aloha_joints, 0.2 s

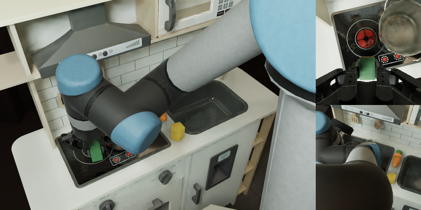R joints -158 -82 132 -152 -98 34, 387 262 81, 25 -6 -97, -22 -98 0, 24. Camera -111 376 671, 64 -37 -68, -50 -86 0
[-2.758, -1.435, 2.311, -2.657, -1.718, 0.589, 0.29]

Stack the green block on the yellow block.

[-2.900, -1.605, 2.424, -2.625, -1.670, 0.388, 0.00]
